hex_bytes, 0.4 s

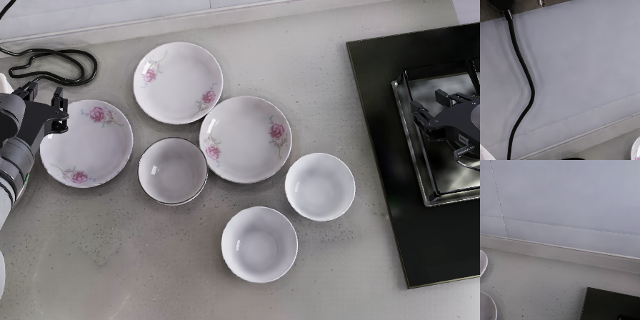R 272 777 337, -34 64 69, 90 2 44, 34. L -263 732 331, 1 60 80, 98 16 -13, 27. Camera 938, 0 95 31, 100 0 0

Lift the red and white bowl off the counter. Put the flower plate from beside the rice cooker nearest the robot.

6AF5AD8AF90F6457D37C15648AD7FD7857CCB429C8
